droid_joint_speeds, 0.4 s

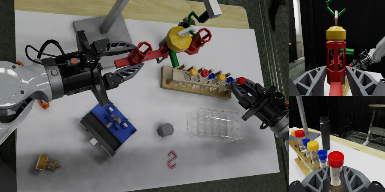R joints -65 -30 2 -40 99 -51 54, 385 -436 100, 77 55 -31, 58 -81 1, 15. L joints 73 -47 -43 -99 -41 -10 -35, 381 -47 300, 26 -96 0, -96 -26 0, 29. Camera 149 203 924, 22 -38 -90, -10 -93 37

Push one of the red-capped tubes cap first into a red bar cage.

[0.04, 0.16, -0.04, -0.25, -0.10, 0.00, -0.15, 1.00, 0.00, 0.00, 0.00, 0.00, 0.00, 0.00, 0.00, 0.99]
